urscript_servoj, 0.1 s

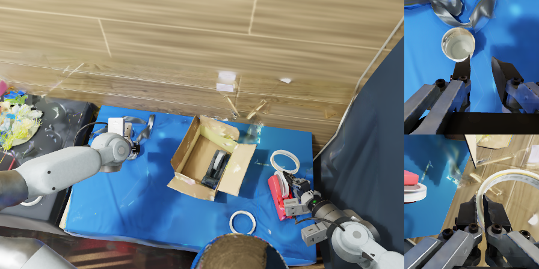R joints -106 2 54 134 -21 -14 -14, 453 -190 209, 76 43 -49, 38 32 87, 7. L joints 111 34 -57 -107 -141 16 -35, 533 331 116, 45 4 -89, 8 -100 0, 23. Camera 42 53 1181, 47 3 -88, 10 -99 2
servoj([-1.8468, 0.0419, 0.9345, 2.3454, -0.3582, -0.2380, -0.2474]) # right
rq_move(236) # right
servoj([1.9347, 0.6018, -1.0001, -1.8667, -2.4649, 0.2829, -0.6126]) # left
rq_move(192) # left

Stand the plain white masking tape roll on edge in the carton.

servoj([-1.8391, -0.1379, 0.9676, 2.2847, -0.5837, -0.1188, -0.2449]) # right
rq_move(255) # right
rq_move(193) # left
